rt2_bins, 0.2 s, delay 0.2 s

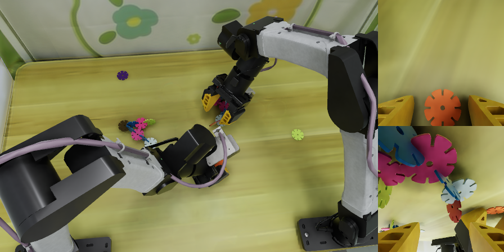R 309 -55 51, -33 44 -84, -79 -61 0, 45. L 196 -47 13, 28 -65 -70, -92 -39 0, 48. Camera -54 79 736, 43 -8 -90, -9 -99 4

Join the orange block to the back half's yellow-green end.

0 141 129 126 129 115 128 133 128 128 128 128 128 128 126
